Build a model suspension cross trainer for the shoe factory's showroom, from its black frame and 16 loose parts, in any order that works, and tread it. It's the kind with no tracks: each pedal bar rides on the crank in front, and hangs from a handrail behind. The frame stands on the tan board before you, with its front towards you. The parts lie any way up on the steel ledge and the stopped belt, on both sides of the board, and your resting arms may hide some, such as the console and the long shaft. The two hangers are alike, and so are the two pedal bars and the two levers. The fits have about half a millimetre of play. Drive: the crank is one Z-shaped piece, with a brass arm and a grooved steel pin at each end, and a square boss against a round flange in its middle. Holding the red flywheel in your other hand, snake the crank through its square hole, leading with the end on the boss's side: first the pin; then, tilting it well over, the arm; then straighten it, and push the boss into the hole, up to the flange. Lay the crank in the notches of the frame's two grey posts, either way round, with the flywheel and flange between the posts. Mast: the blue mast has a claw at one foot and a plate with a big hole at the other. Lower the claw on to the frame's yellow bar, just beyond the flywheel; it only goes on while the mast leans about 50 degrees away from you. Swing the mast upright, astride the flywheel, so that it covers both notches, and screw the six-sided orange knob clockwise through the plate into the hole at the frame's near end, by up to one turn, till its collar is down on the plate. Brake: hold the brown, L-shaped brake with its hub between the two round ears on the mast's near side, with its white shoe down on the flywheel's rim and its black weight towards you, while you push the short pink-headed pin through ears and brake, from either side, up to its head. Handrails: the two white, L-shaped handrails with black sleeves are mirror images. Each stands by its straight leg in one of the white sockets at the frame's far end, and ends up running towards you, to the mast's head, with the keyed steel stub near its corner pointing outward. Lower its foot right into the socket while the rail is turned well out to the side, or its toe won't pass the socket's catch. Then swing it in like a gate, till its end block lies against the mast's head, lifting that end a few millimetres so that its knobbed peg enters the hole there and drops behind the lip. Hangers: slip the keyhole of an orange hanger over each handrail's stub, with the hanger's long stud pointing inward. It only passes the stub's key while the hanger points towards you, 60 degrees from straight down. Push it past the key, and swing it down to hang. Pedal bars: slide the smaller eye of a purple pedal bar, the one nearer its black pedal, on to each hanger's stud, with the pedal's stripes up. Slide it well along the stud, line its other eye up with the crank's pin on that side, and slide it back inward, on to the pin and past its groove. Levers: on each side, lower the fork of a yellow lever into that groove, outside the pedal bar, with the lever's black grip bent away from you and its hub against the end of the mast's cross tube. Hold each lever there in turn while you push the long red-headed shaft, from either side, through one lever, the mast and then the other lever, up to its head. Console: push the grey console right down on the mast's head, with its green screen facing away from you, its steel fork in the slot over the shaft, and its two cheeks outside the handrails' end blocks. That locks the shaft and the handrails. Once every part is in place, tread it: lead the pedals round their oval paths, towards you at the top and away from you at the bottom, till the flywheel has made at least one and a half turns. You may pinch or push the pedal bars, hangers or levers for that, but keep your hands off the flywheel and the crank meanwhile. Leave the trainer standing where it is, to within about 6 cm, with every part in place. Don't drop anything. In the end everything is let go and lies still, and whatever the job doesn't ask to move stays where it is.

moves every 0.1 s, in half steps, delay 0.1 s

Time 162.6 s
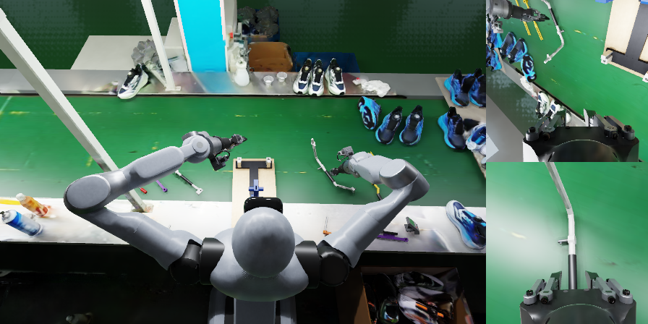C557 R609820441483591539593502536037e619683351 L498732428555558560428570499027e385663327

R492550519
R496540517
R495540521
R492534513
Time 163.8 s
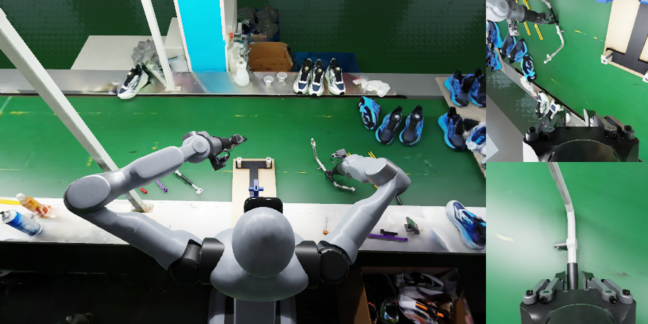C557 R607834447484591539593502536021e614694359 L498732428555558560428570499028e385663327

R498500498500500500484
R498500498500500500484
R498500498498500500484
R498490498
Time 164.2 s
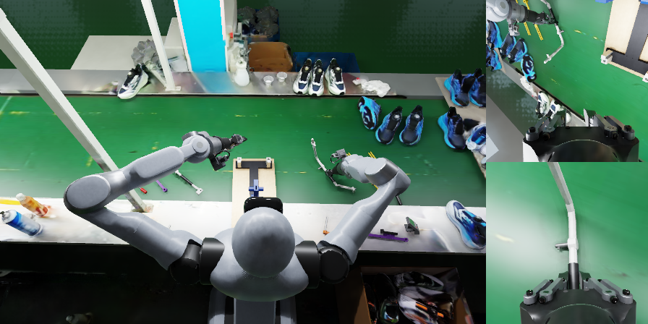C557 R607834447484591539593501536017e614694359 L498732428555558560428570499028e385663327

R498480498e510488487
R498458500e515476478
R496444502
R495434505
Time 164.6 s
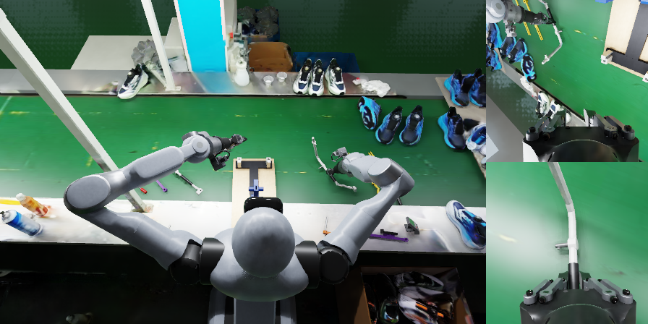C557 R607829447484591538593501536017e616691357 L498732428555558560428570499028e385663327

R498436500
R500462498
R498486498
R497500494
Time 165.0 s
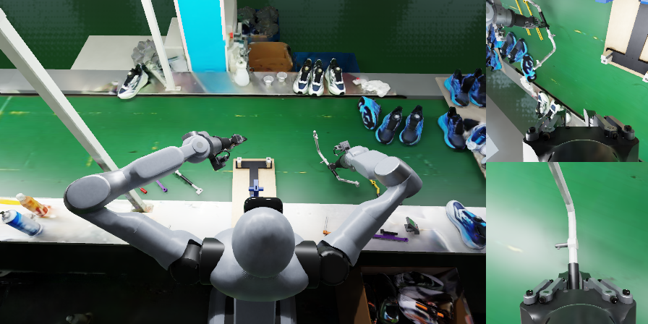C557 R607819448484591539593501536017e617685354 L498732428555558560428570499028e385663327

hold
hold
hold
hold
hold
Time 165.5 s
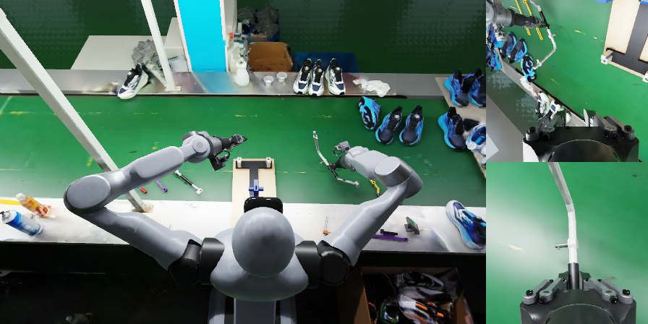C557 R607819447484591538593501536017e616684353 L498732428555558560428570499028e385663327

hold
R484472498504492487490
R465446496507482475490
R445430499506478471490
R449434496506478471490
R453438496508478471490
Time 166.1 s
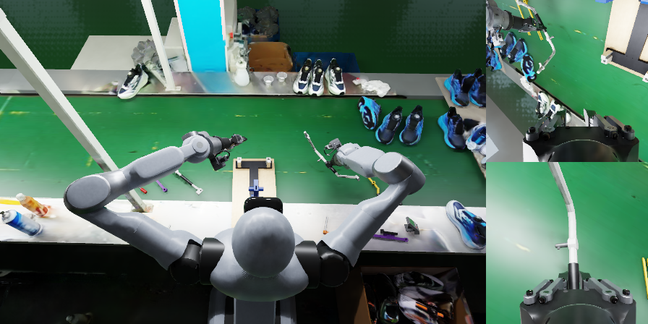C557 R601809447496591541587483546017e612674352 L498732428555558560428570499028e385663327

R455440496508478471490
R453442494511476472490
R455444496513478472490
R455448494513478472490
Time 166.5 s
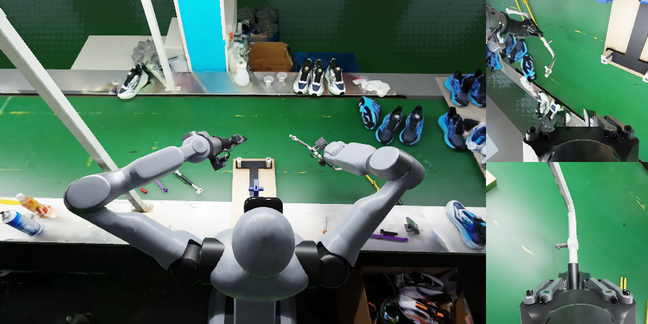C557 R593798446506588547575465556017e606664350 L498732428555558560428570499028e385663327

R453448494513476472490
R455450496513478472490
R453452496515478474490
R453452496515476474490
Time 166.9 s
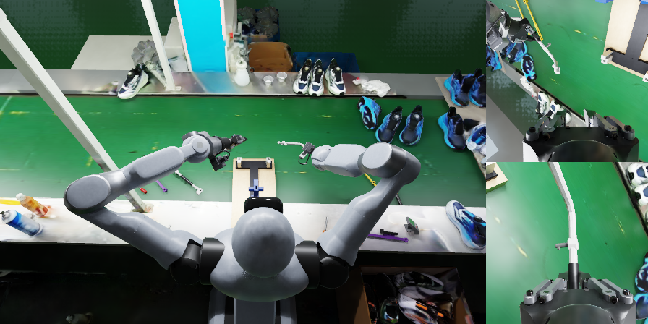C557 R585786446517579559554443562017e597655349 L498732428555558560428570499028e385663327

R455454494515476476490e443464497
R453454498517476476490e443468499
R459456495519478473490
R459460495519478475490
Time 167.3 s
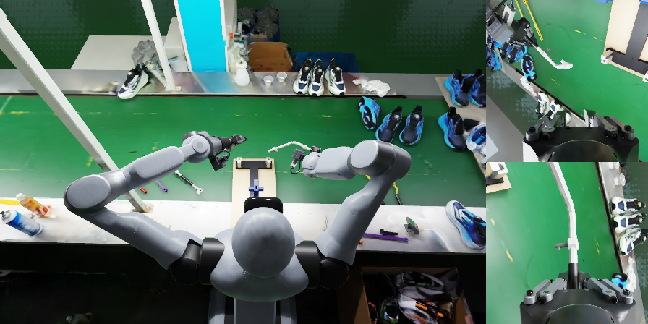C557 R576776445520567571532427560017e587648348 L498732428555558560428570499028e385663327

R455460496517476478490
R457460495518476480490
R457460495520476479490
R461464493519476477490e489502507
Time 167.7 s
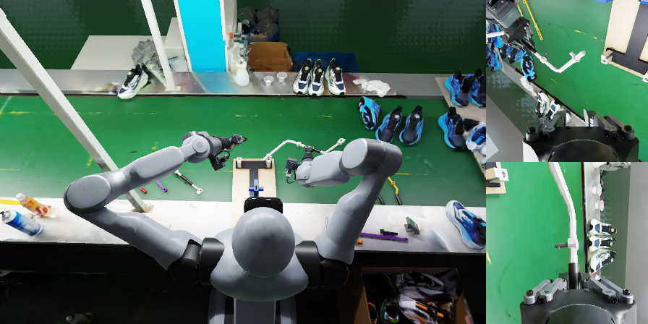C557 R569768445517555582512416554017e581646348 L498732428555558560428570499028e385663327

R461466495519476477490e495506509
R459470495520476481490
R457468493520476481490
R463470493520476481490
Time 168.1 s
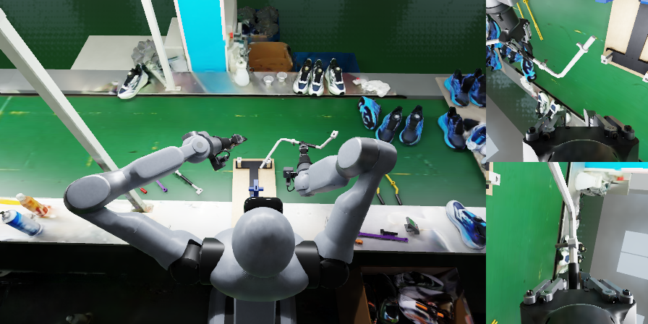C557 R560758445508537593487408537017e578646350 L498732428555558560428570499028e385663327

R461470495522476481490
R465472494520476481490
R461474495520476483490e498514516
R465470496522476483490e506516517
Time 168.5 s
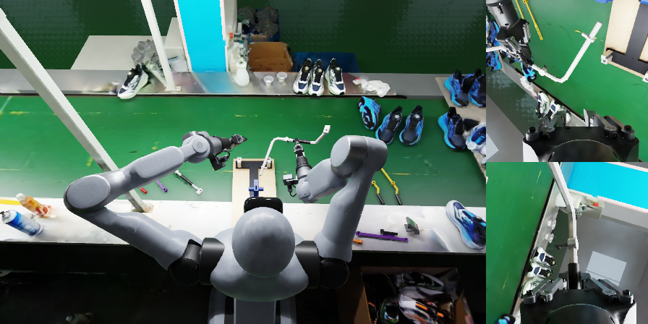C557 R551750444494521598469407518017e574648353 L498732428555558560428570499028e385663327

R465474496520476483490
R467470498522476483490
R464468499522474485490
R466470498522476485490e519516510
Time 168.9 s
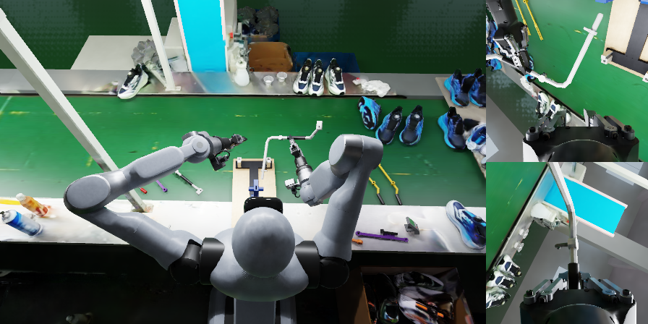C557 R543743444477506597457410496017e574650356 L498732428555558560428570499028e385663327

R466468500522476485490e531516506
R468466500523476487490
R468464500524474485490
R466468500522474485490e524510501
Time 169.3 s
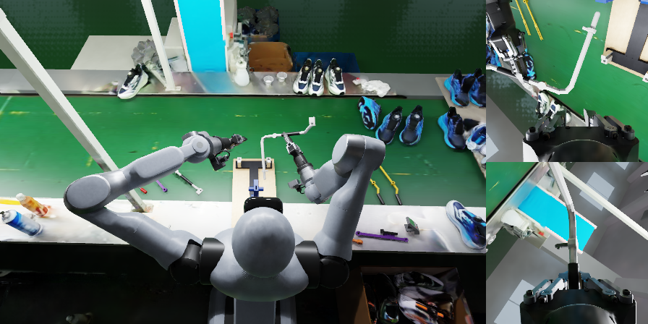C557 R535736443459494591451418472017e577653357 L498732428555558560428570499028e385663327

R466468502522474485490e538510497
R470464502523476489490
R468464500523474487490
R466466500522472485490e520506497
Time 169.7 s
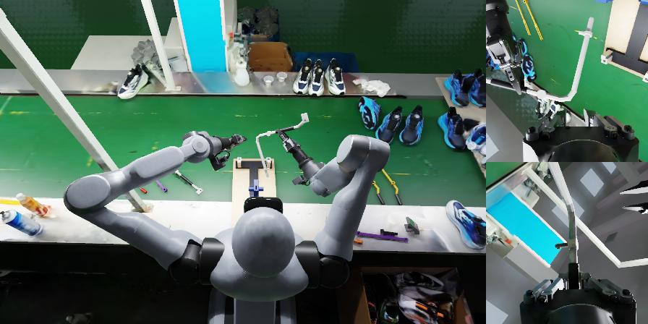C557 R527729442441485580451429450017e580654357 L498732428555558560428570499028e385663327

R466464500525472487490e531508494
R470456504525474489490
R464460501523472487490
R464462501523472487490e518504496
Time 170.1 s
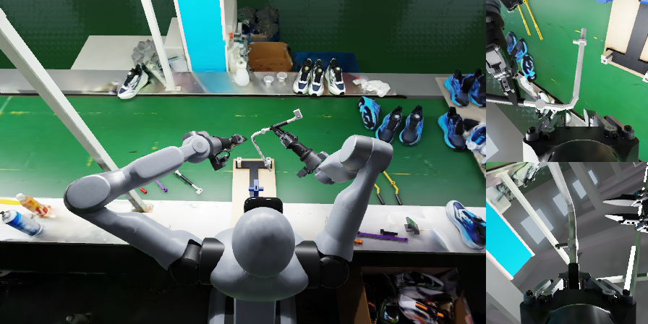C557 R519722441425480563457443430017e582655357 L498732428555558560428570499028e385663327

R466460500523472487490e530506494
R470454504523474489490
R464458503523474487490
R478476501515484492490e510506501
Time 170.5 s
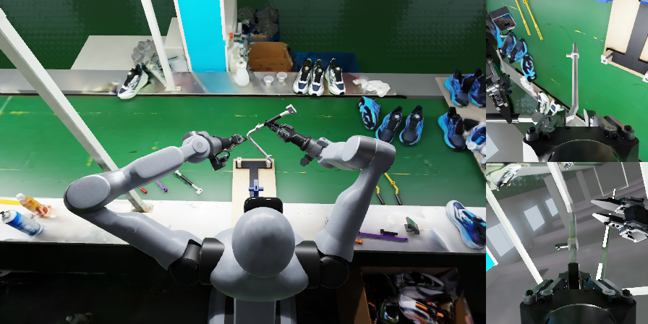C557 R512714440412480543468459415017e584655357 L498732428555558560428570499028e385663327

R492492503506494497490e520508497
R502498504
hold
hold
